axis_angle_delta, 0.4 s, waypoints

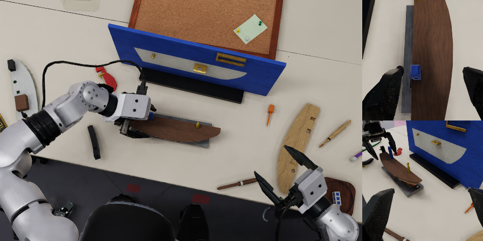R 240 -215 161, 62 76 -20, 77 -63 0, 81. L 293 65 83, 1 -69 -72, -100 -1 1, 61. Camera 82 -54 940, 26 5 -96, 20 -98 0

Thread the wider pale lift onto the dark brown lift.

right gripper: 8.2
left position: -0.1 0.1 0.7; rotation: -0.85 0.25 -0.47 1.1; gripper: 6.2
